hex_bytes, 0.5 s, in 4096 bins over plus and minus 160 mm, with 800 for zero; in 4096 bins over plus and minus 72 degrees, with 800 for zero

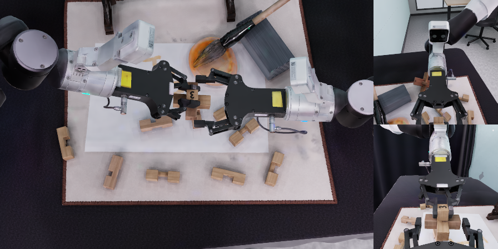R 10 717 274, -100 0 4, 4 -3 100, 70. L -11 696 275, 85 52 0, -2 3 -100, 17. Camera 860, -2 95 31, 100 2 0

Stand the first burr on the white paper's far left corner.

7767645AA9965FE6858BC6CF6D271084B8047D0FFF
